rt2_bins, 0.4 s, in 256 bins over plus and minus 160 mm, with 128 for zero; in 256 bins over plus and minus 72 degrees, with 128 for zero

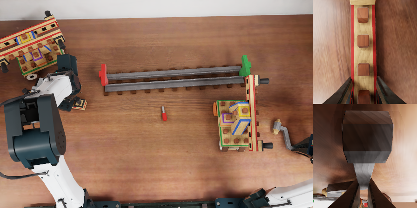R 184 -444 20, 20 47 -86, -92 40 1, 12. L 385 375 18, 11 48 -87, 98 -20 1, 31. Camera 31 29 898, 35 0 -94, -3 -100 -1

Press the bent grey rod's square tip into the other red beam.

0 128 128 128 128 128 128 255 128 128 128 128 128 128 255
